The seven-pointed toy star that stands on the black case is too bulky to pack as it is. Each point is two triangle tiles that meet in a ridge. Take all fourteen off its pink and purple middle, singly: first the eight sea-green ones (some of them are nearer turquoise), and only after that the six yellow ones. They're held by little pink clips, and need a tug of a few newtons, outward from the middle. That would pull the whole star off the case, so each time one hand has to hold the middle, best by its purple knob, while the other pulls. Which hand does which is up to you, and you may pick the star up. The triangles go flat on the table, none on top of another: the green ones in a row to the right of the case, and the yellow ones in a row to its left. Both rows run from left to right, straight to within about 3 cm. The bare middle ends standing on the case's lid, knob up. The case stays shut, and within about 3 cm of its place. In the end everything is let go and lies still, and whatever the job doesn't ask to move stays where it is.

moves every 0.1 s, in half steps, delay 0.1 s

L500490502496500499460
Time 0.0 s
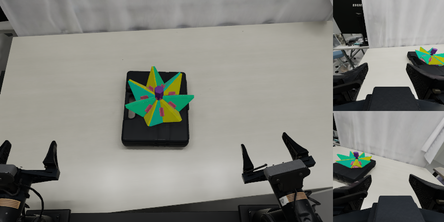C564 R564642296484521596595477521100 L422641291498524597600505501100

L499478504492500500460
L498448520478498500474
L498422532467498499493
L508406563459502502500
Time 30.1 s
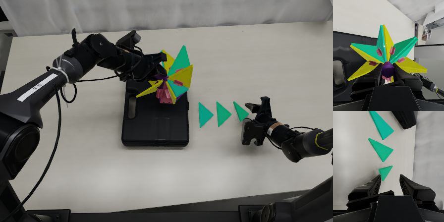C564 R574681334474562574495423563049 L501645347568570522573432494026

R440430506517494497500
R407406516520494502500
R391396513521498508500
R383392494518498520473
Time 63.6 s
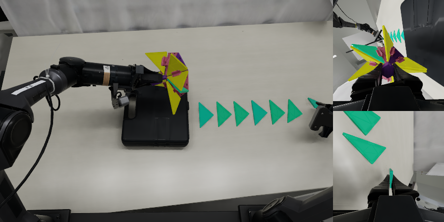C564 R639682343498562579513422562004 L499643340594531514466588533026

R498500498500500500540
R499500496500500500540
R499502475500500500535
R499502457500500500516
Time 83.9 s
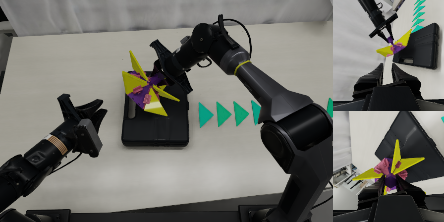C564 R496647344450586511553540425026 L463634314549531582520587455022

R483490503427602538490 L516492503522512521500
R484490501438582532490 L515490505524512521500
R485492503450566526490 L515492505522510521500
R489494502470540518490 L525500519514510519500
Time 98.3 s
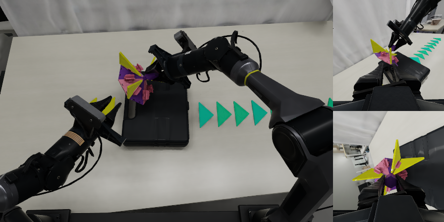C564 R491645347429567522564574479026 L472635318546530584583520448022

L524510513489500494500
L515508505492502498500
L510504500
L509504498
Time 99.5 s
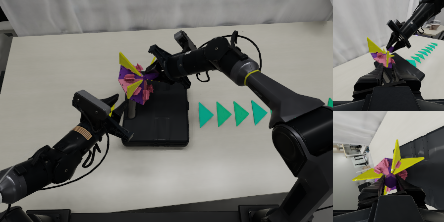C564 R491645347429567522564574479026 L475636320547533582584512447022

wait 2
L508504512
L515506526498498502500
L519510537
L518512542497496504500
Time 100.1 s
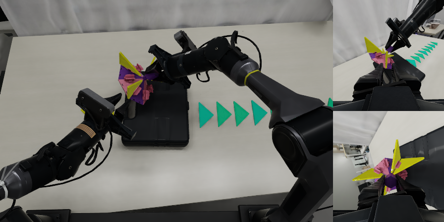C564 R491645347429567522564574479026 L477637322547535581584512447022

L514514540497494504500
L511512537500494502500
L504510529
L499504524500494500500
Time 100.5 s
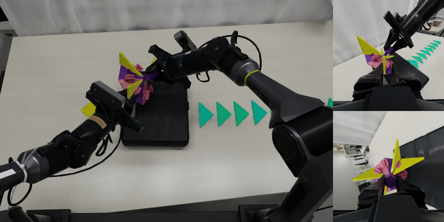C564 R491645347429567522564574479026 L481641327546538580584513447022

L496496518502496500478
L493492513502496498478
L497494505502498498491
R496500499 L500494502
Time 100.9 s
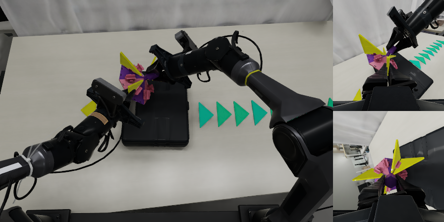C564 R492645347429567522564574479026 L481641330544538581585512449004

L500494502
L500494502
L495490493
L491484484504500499496
L474470456507502495496
L461460431512504492496
R503502505 L443458411515504489496
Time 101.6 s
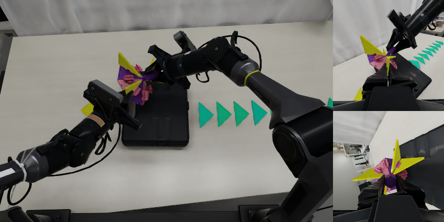C564 R490644346428567521563575479026 L478637325545535582585512448004

R507502507 L428468404515502489496
R504504503 L425484430518500502496
L427496457523498515496
L434518513527498546496
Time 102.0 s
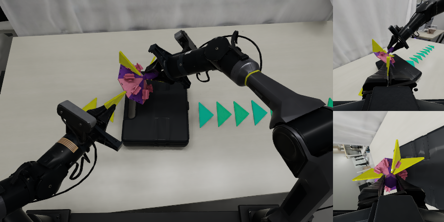C564 R491644347429566522563575478026 L469633313548527584584513448004

R500502498502496498490 L437532557528498571496
R500502500511484496490 L431554590524504591496
R498500500522474494490 L424570605520510602496
R496498497540452494490 L411586598512516600496
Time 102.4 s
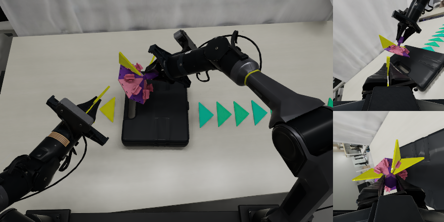C564 R491644348429566522565575484026 L457640322536532588572551452004

R495498493556436495490 L404594589507522595496
R492496490572422496490 L396602569499526584496
R490492488580414500490 L393608554495528575496
R488490487581418502490 L398608530492530562496
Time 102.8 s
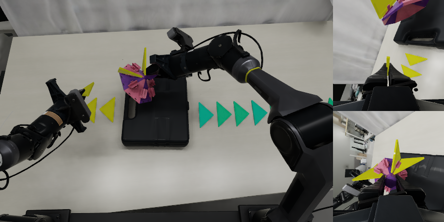C564 R491645348424563518565569531026 L441657336526548584530578446004

R489490485576424505490 L403608515489530553496
R491490486560442508490 L426596503490524537496
R493492486543456509490 L445586497493520525496
R494492489523474507490 L470558498497512514496
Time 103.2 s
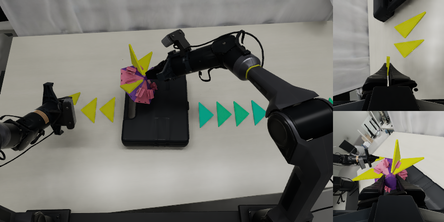C564 R491645347418556510540545580026 L425676339523561576498578437004

R494492491509486506490 L484534499501506506496
R494490491501494506490 L494512501
R494490491499496506490 L494502501
R494492491497498505490 L494498501
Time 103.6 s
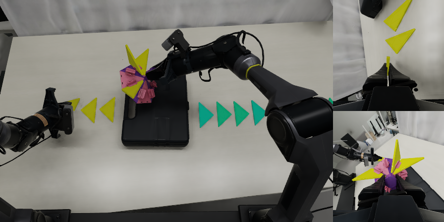C564 R491645346417555509536540584026 L424681339525562574493578437004

R494492491495498505490 L494498501
R496494491495498505490 L494498501
R497496493 L494500501
L494500499
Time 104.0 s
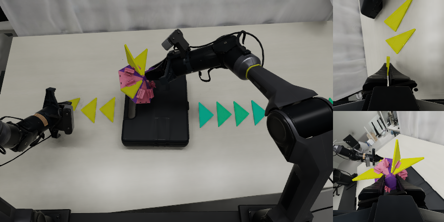C564 R490644346416554507534542584026 L424680339525562575493578438004

hold
hold
hold
hold
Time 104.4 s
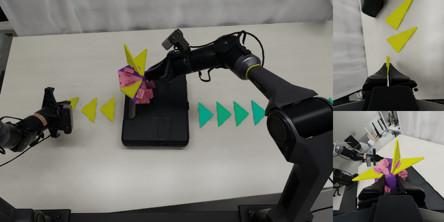C564 R490644345416553507534543584026 L423680339524561575493578438004

hold
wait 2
L501502494500500500540
L500502492500500500540
L493502474500500500535
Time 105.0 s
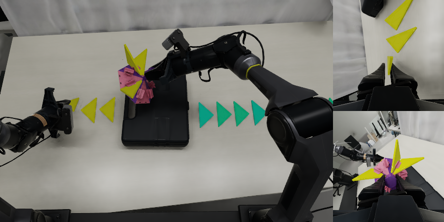C564 R490644345416553507534543584026 L423680339524561575494578438023

L486500458500500500516
L501482457504502501505
L517462465507504504500
L558428487516506501500
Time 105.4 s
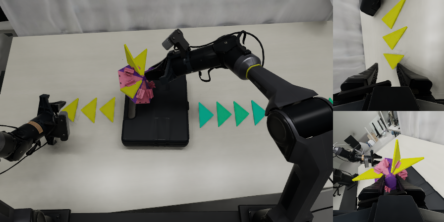C564 R490644345416553507534543584026 L421680333523561576496578438049

L589404504521506498500
L612386500525506489473
L620380490522504482473
L625382468518504471484
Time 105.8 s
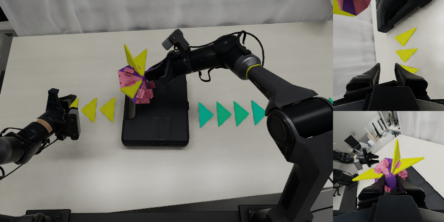C564 R490644345416553507534543584026 L436664333528550582494586450031

L624384452515506466500
L618390432509510457500
L610398422505512454500
L598426440496512458500
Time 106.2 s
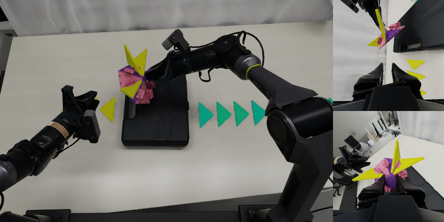C564 R490644345416553507534543584026 L457643325541534585508591460022

L587454463488512467500
L563482492486506481500
L548490514490504490500
L527496516493502494500
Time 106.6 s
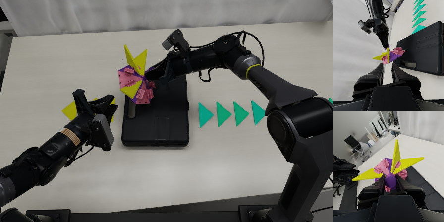C564 R490644345416553507534543584026 L470637319550530581520587456022

L516498509
L510496502
L510494502
L510494502
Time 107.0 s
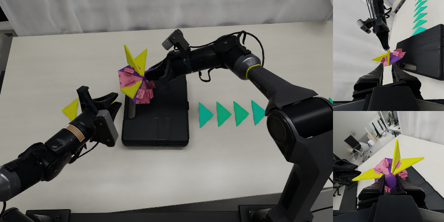C564 R490644345416553507534543584026 L471637321551531581522586454022

L508494502
L508496502
L506498499
hold
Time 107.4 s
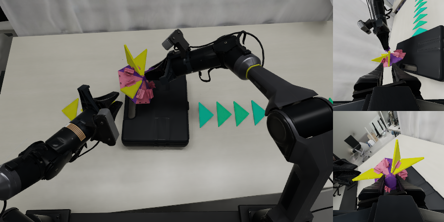C564 R490644345416553507534543584026 L472637321551531580521586453022

hold
hold
hold
L506506511500500502500
L514512521497500504500
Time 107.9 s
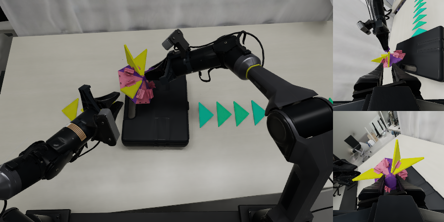C564 R490644345416553507534543584026 L473637321551531580521586453022

L522516533495500505500
L525516538495500505500
L521516535
L518516532
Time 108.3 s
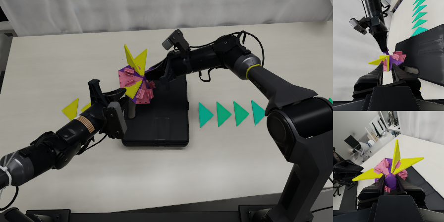C564 R490644345416553507534543584026 L477639326551535579518585451022

L512512523498500502500
L509504518
L504498511500498498478
L501498506500498498478
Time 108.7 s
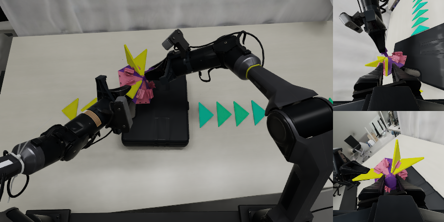C564 R490644345416553507534543584026 L479642329551537578517584449016

L497498504500498498491
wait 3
L493494493
L488490481502500498496
L469478451507500495496
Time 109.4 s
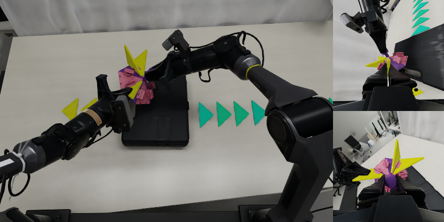C564 R490644345415553507534544583026 L479641330551537578518584449004

L452470423509500494496
R506502509 L435470407514498493496
R507502514505504497490 L424474403516496491496
R503502505 L420490441516492501496
